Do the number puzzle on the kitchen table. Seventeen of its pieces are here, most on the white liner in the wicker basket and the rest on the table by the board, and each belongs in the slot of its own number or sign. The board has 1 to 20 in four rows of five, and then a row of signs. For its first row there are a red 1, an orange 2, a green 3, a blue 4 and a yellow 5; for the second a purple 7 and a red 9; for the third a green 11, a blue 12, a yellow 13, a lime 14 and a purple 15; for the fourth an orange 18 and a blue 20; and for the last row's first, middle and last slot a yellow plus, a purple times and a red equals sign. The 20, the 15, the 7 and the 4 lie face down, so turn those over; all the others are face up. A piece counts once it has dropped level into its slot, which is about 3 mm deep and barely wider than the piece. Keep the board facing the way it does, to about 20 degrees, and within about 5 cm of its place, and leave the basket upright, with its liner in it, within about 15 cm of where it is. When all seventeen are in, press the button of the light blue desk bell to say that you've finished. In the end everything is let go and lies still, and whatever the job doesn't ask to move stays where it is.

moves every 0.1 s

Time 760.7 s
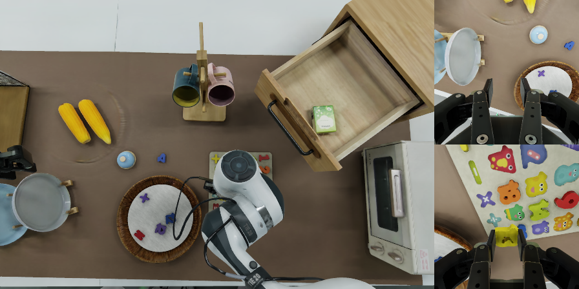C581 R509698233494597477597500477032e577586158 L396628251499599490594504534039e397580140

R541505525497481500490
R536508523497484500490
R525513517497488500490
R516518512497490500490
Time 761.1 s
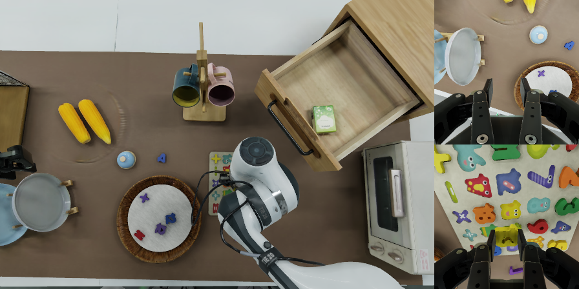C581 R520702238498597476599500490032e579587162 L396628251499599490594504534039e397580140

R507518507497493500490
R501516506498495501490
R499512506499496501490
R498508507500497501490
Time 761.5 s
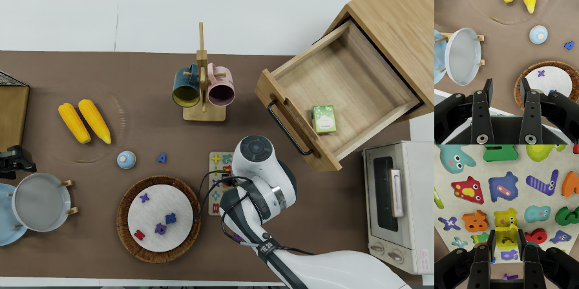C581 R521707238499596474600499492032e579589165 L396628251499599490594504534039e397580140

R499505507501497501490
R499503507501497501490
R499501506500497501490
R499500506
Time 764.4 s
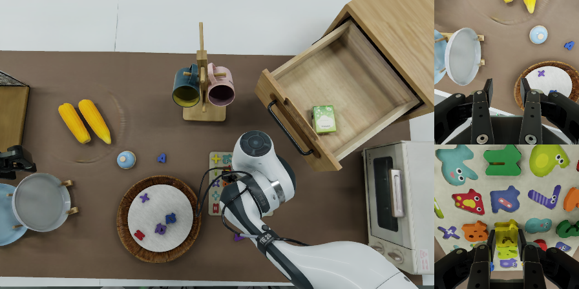C581 R522710241498596474600500495032e579591168 L396628251499599490594504534039e397580140

R499502502
hold
R500501501
hold
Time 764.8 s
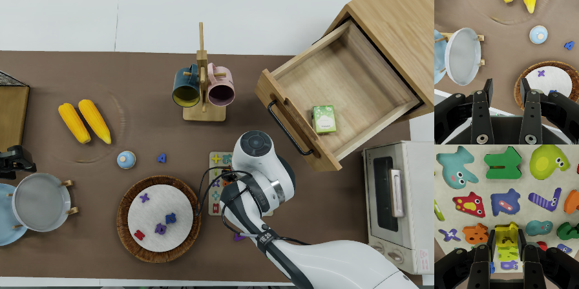C581 R521710242498597474600500494032e579591168 L396628251499599490594504534039e397580140

hold
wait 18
R500500500500500500514
R500500500500500500508
R500500500500500500508
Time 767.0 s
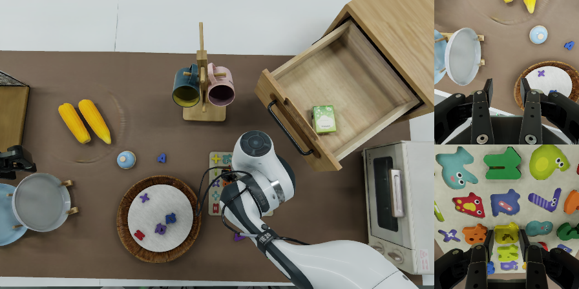C581 R521710242498597474600500494040e579591168 L396628251499599490594504534039e397580140

hold
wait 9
R500497500
R500494500
R500491500
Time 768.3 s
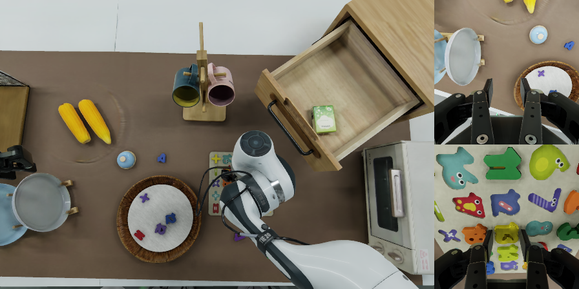C581 R521710242498597475600500494040e579591168 L396628251499599490594504534039e397580140

R500489500502500500500
R500488499505500500500
R501488497508500499500
R503490495511500499500
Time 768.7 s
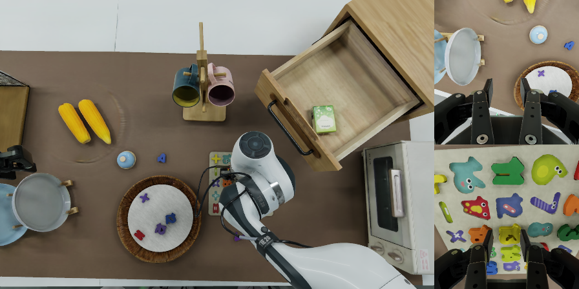C581 R520709244498597478600501494040e579590167 L396628251499599490594504534039e397580140

R505493492513500499500
R507495490514500499460
R509497489513500498460
R510498489511501498462
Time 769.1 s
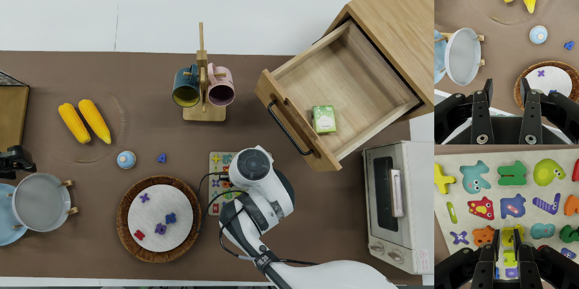C581 R519708244498600492600501494014e579587161 L396628251499599490594504534039e397580140

R510500490510501498479
R509501491507501499495
R509501492505500499500
R509500493503500499500
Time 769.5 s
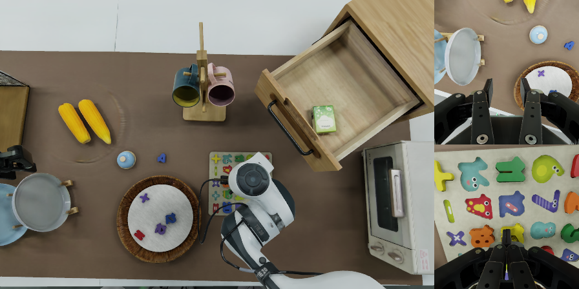C581 R520710243499600498600501494000e579585158 L396628251499599490594504534039e397580140

R508500494
R508500495
R507500495
R507501494
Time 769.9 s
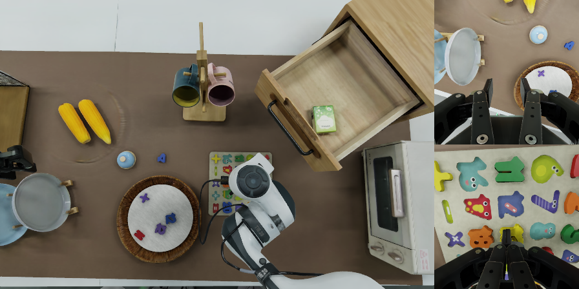C581 R520710243499600499600501494000e579585158 L396628251499599490594504534039e397580140

R507502494
R507502494
R507502494
R507502494
R507502494
R507502494
R507502494
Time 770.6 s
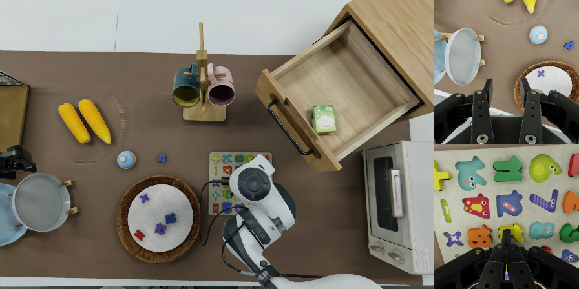C581 R520710243499600500600501494000e579585157 L396628251499599490594504534039e397580140

R505502495
R503502497
R501502498
hold
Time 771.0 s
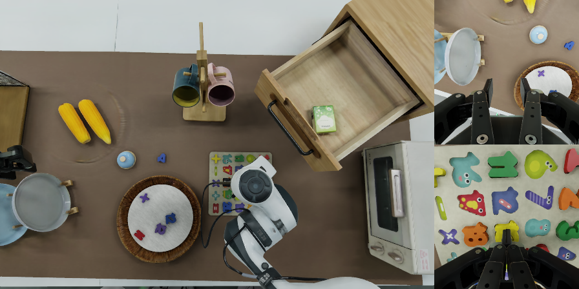C581 R522710242500600500600500494000e579584156 L396628251499599490594504534039e397580140

hold
hold
R500493500500500500530
R500484500500500500530
R489469495499496499529
